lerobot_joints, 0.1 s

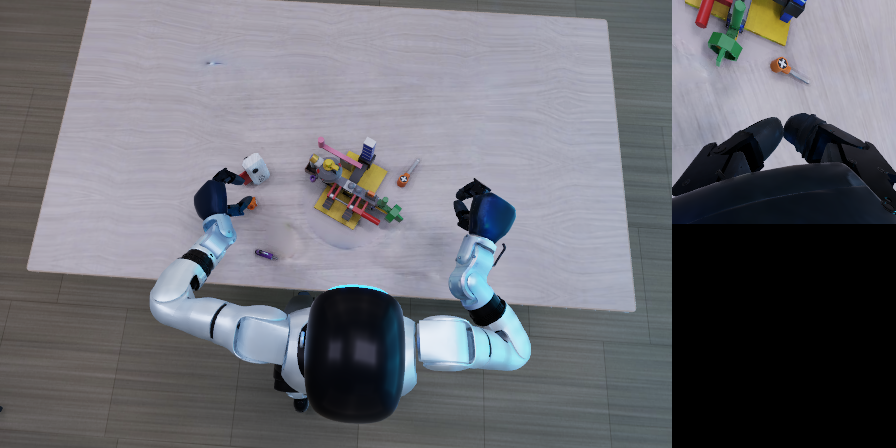R joints -5 -53 7 -49 -23 64 -9, 279 -227 187, 49 32 -81, 87 -25 42, 0, tips -14 87 123, -12 93 121, -51 51 54. L joints -28 74 -52 5 -45 8 46, 320 256 85, 44 -50 -74, 87 44 22, 30, tips 3 63 127, 4 100 132, 43 43 56. Camera 31 27 996, 23 1 -97, 3 -100 0
{"right_j1.pos": -5.1, "right_j2.pos": -53.0, "right_j3.pos": 6.9, "right_j4.pos": -48.9, "right_j5.pos": -23.4, "right_j6.pos": 64.1, "right_j7.pos": -9.1, "right_grip.pos": 0, "right_thumb_x.pos": -13.6, "right_thumb_y.pos": 87.2, "right_thumb_z.pos": 122.9, "right_index_x.pos": -12.2, "right_index_y.pos": 93.3, "right_index_z.pos": 121.4, "right_middle_x.pos": -51.3, "right_middle_y.pos": 50.9, "right_middle_z.pos": 53.5, "left_j1.pos": -28.1, "left_j2.pos": 73.6, "left_j3.pos": -52.5, "left_j4.pos": 5.0, "left_j5.pos": -44.7, "left_j6.pos": 7.9, "left_j7.pos": 46.1, "left_grip.pos": 32, "left_thumb_x.pos": 3.0, "left_thumb_y.pos": 62.6, "left_thumb_z.pos": 127.0, "left_index_x.pos": 3.7, "left_index_y.pos": 100.4, "left_index_z.pos": 132.1, "left_middle_x.pos": 42.7, "left_middle_y.pos": 42.5, "left_middle_z.pos": 56.4}

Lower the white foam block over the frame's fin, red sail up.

{"right_j1.pos": -5.2, "right_j2.pos": -53.0, "right_j3.pos": 6.8, "right_j4.pos": -48.7, "right_j5.pos": -24.4, "right_j6.pos": 64.0, "right_j7.pos": -8.7, "right_grip.pos": 0, "right_thumb_x.pos": -13.6, "right_thumb_y.pos": 87.9, "right_thumb_z.pos": 122.5, "right_index_x.pos": -12.3, "right_index_y.pos": 93.8, "right_index_z.pos": 121.6, "right_middle_x.pos": -51.3, "right_middle_y.pos": 50.9, "right_middle_z.pos": 53.4, "left_j1.pos": -31.0, "left_j2.pos": 71.5, "left_j3.pos": -50.4, "left_j4.pos": 11.3, "left_j5.pos": -51.7, "left_j6.pos": 11.4, "left_j7.pos": 40.4, "left_grip.pos": 39, "left_thumb_x.pos": 2.8, "left_thumb_y.pos": 63.5, "left_thumb_z.pos": 126.9, "left_index_x.pos": 3.5, "left_index_y.pos": 99.7, "left_index_z.pos": 131.9, "left_middle_x.pos": 42.7, "left_middle_y.pos": 42.5, "left_middle_z.pos": 56.3}
